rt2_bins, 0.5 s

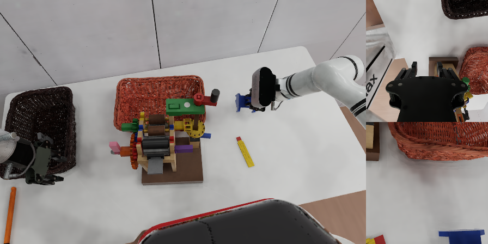R 483 -264 103, 40 22 -89, 91 -23 35, 22. L 326 279 248, -4 -26 -97, 99 -17 0, 38. Camera 112 38 792, 44 -10 -89, -21 -98 0

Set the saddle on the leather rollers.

0 154 201 184 157 107 146 255 128 128 128 128 128 128 87
